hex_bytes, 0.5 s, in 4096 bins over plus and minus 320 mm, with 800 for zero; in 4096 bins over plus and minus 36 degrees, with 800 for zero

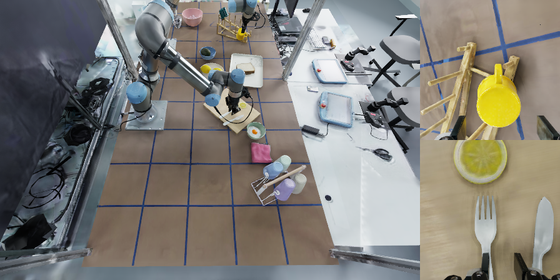R 149 966 757, -1 100 0, 53 1 -85, 31. L 285 862 1561, 0 86 51, -21 50 -84, 78. Camera 1010, 0 87 49, 100 -1 0

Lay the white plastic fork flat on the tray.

8047CF81B800800800A728008008008008008001D6
